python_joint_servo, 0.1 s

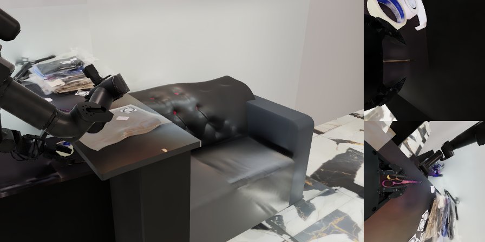R joints -54 -14 62 -87 -16 20 76, 328 171 358, -49 68 -55, 81 59 0, 31. L joints 29 18 0 -80 16 -16 -6, 318 328 42, 87 -6 -50, -7 -100 0, 103. Camera 52 -1306 944, 43 80 -41, 88 -48 0
right.servo_j([-0.945, -0.250, 1.084, -1.522, -0.287, 0.347, 1.334])
right.gripper.move(0.031)
left.servo_j([0.512, 0.314, 0.001, -1.396, 0.283, -0.275, -0.103])
left.gripper.move(0.103)

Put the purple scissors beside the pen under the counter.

right.servo_j([-0.974, -0.273, 1.057, -1.559, -0.313, 0.389, 1.362])
right.gripper.move(0.043)
